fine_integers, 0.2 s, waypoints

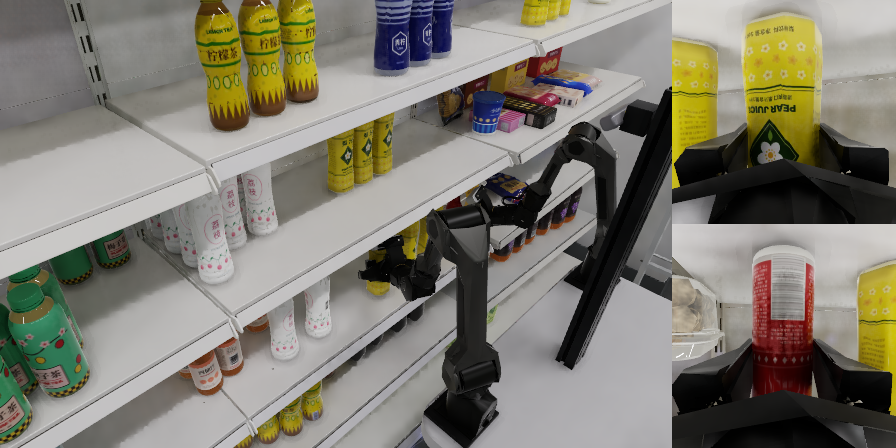R 395 -191 80, 88 23 -41, -25 97 0, 48. L 392 129 93, 84 -35 -41, 40 92 2, 56. Camera -262 885 928, 60 -55 -58, -68 -74 0
39492,-19124,7975,-2546,19812,1694,4801,39212,12939,9333,4210,19568,-2407,5553

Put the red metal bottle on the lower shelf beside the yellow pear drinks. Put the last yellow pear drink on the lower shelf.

39270,-18827,8023,-2627,19658,1744,7012,39043,12897,8852,4181,19570,-2456,7766
